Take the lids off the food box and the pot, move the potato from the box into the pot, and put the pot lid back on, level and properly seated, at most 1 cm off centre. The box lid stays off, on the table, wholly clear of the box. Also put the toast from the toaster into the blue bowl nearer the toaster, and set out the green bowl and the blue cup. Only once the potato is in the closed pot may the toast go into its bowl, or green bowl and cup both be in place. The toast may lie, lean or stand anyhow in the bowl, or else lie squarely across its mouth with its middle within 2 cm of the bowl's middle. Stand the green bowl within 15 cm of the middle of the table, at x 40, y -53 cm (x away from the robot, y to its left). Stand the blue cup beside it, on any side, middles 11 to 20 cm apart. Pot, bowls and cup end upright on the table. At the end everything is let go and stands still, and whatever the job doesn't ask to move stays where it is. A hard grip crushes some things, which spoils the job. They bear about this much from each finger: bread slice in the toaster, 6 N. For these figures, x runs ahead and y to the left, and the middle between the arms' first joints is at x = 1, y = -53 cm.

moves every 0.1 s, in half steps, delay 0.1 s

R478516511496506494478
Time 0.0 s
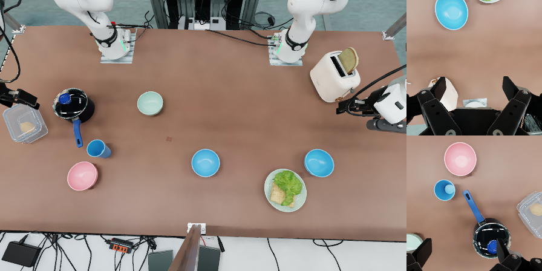C572 R351661330498600503400498509089e365594448 L627664326494598517401493507089e630597433

R455532523494510490478
R441542531492514486479
R431546544488516482500
R433542552486516480500
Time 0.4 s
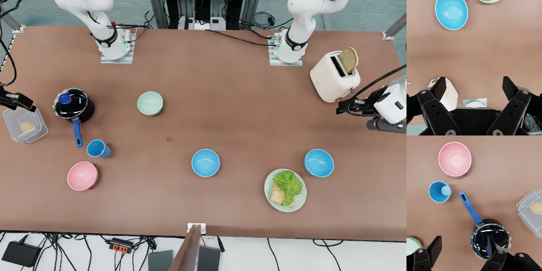C572 R344666331501600502401501515067e364593449 L627664326494598517401493507089e630597433

R441536553486514480500
R443534553486514480500
R445536551484514480500
R447536547484514480500
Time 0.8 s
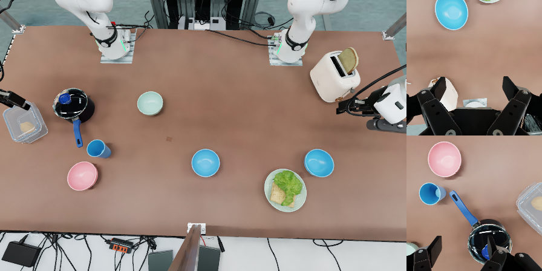C572 R333673337509599496403510523067e362592454 L627664326494598517401493507089e630597433

R445538547484516480500
R443538547484516480500
R445536545484514482500
R443536543484514482500
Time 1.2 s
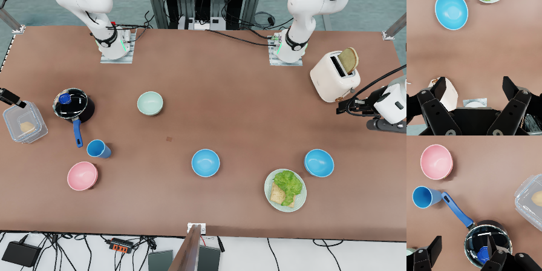C572 R323681343517598490407520530067e360592458 L627664326494598517401493507089e630597433

R443536543484516482500
R445534539484516482500
R443534539484516482500
R441536539484516482500
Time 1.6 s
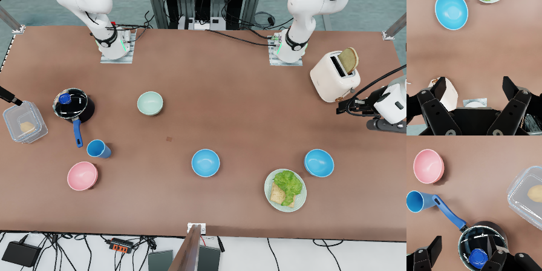C572 R313688349524595483412529537067e358591459 L627664326494598517401493507089e630597433

R441536535486514484500
R437540534486516484500
R433546530486516484500
R433546526486516484500
